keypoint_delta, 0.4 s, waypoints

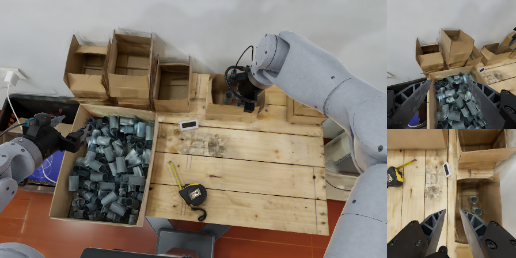R 136 774 383, -24 97 2, 10 1 100, 27. L -311 678 270, 26 65 71, 94 -2 -33, 72. Camera 942, 0 94 35, 100 0 0

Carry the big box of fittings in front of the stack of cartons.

R422492427485500528529500523 L483519491478526484490528469
